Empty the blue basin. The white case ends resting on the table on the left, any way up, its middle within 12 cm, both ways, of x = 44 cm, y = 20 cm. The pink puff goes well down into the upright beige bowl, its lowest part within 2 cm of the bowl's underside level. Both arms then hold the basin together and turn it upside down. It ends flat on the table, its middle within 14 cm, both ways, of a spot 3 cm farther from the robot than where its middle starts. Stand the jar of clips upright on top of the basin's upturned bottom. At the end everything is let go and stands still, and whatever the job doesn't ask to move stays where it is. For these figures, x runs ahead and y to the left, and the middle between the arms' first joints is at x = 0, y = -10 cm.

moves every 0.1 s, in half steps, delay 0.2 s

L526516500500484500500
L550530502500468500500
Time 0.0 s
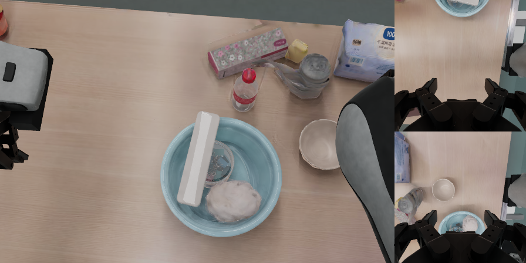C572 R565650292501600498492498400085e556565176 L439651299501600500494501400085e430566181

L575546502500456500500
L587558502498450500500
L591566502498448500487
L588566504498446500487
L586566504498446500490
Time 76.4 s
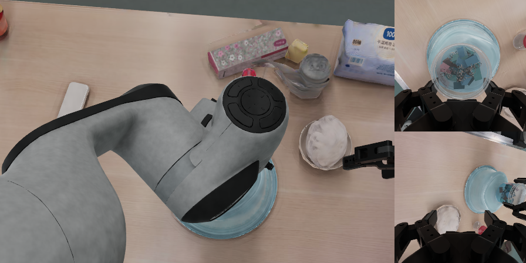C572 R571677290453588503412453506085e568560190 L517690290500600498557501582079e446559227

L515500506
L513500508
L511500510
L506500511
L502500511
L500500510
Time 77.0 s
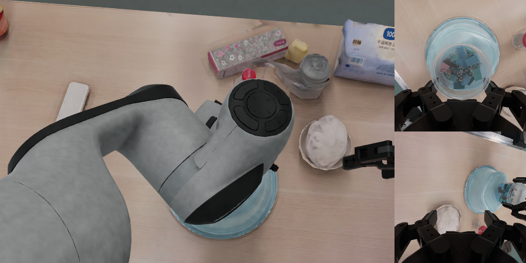C572 R571677290453588503412453506085e568560190 L518690290500600499556501583079e447559227

L500500510
L501500508
L499500506
hold
hold
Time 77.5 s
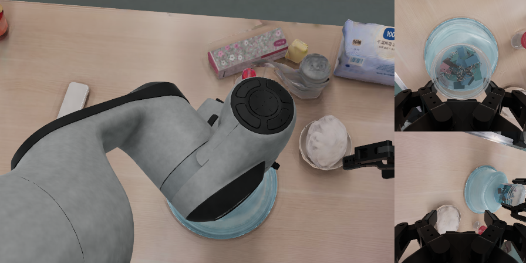C572 R571677290453588503412453506085e568560190 L519691291500600499556501583079e447559228

hold
L500508502
L500518502
L500528502
L500534500
L500526500
L498516500
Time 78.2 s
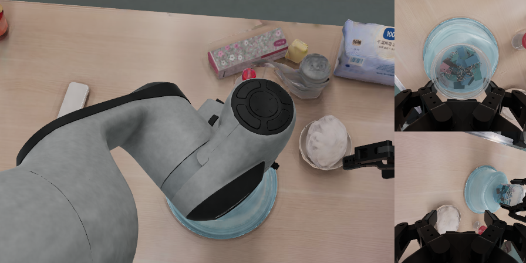C572 R571677290453588503412453506085e568560190 L519693291500600499556501583079e448559230

L498508500502500498514
L498506500502500500506
L496506497500500500506
L494506497
L494506497
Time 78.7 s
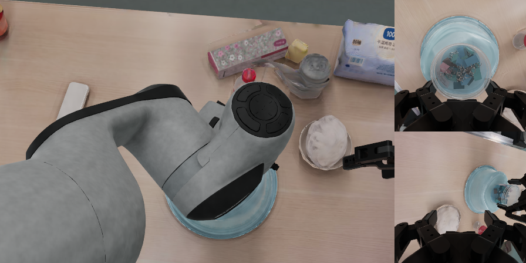C572 R571677290454588503412453506085e568560190 L519695291500600500556500583084e449560232

L494506497
L497506495
L497506495
L497506495
L497506495
L497506495
L508502487
L522498479
L533492473
L541488470
L539452474
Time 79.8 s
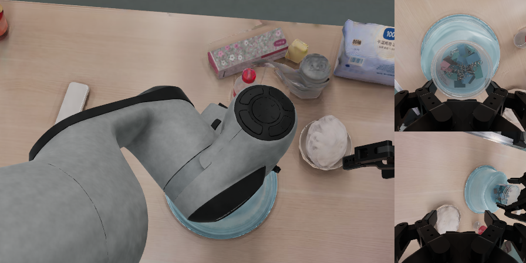C572 R571677290454588503412453506085e568560190 L520695290500600500556500583085e449560231

L532420479
L521382483
L511354482
L503382482
L495420479
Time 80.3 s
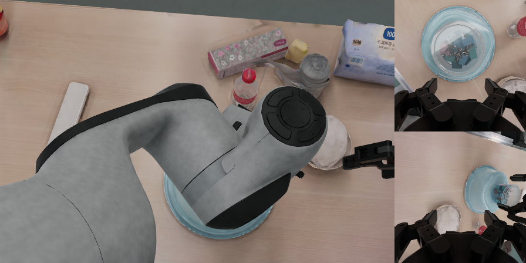C572 R571677290454588503412453506085e568560190 L527686288500600500556499583085e448559228

L491462478
L491488478494502501500
L493496479494502501500
L493498479494502501500
L493498479494502501500
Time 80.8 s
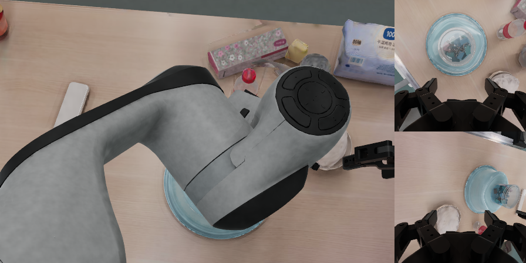C572 R571677290454588503412453506085e568560190 L528674288501600503555497584085e444558221

L493498479494502501500
L493498479494502501500
L493498479494502501500
L493496483496502501500
L494494489
L492494497
L492492499
L492492499
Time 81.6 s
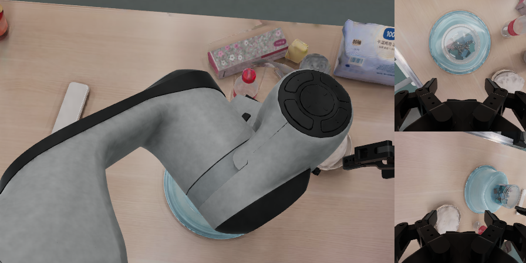C572 R571677290454588503412453506085e568560190 L528674286500600500555500583085e444558221

L492492501
L492492501
L492494501
L492494501
L492494501
L492494501
L492492501
L494494499
L496494499
L496496497
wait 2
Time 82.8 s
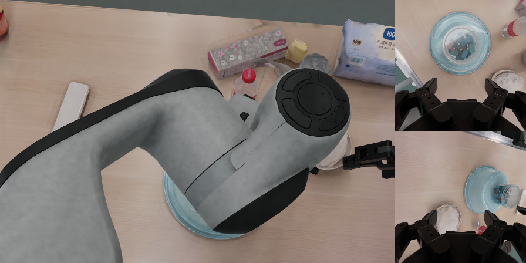C572 R571677290454588503412453506085e568560190 L527674286500600500555500583085e443558220

hold
hold
hold
hold
hold
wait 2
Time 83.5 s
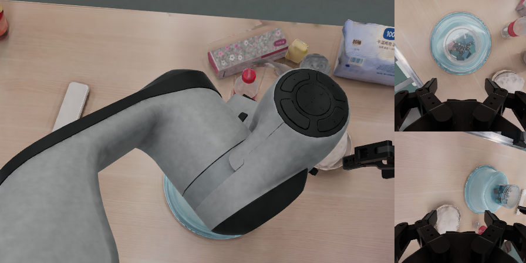C572 R571677290454588503412453506085e568560190 L527673285500600500555500583085e443558220

hold
hold
hold
hold
hold
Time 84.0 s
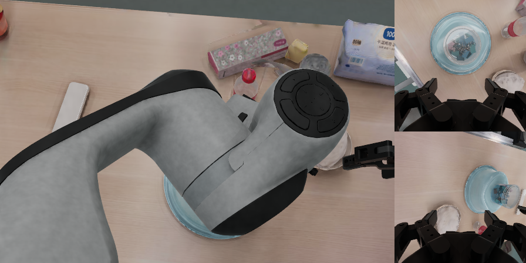C572 R571677290454588503412453506085e568560190 L527673285500600500555500583085e443558220

done
